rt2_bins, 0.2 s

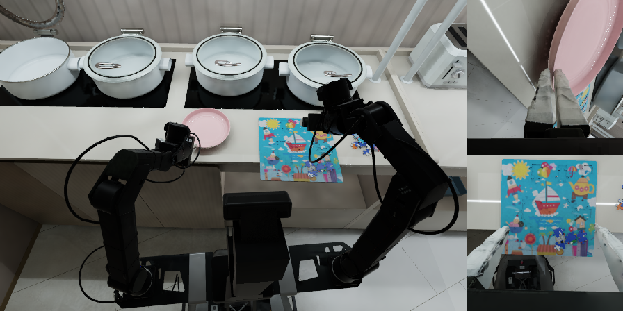R 356 -241 244, 65 -4 -76, -8 -100 -1, 99. L 433 155 41, 66 -27 -70, 65 -27 71, 4. Camera -113 44 809, 54 -4 -84, -6 -100 0

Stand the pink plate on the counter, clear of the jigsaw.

0 128 128 128 128 128 128 0 128 128 125 128 128 128 255
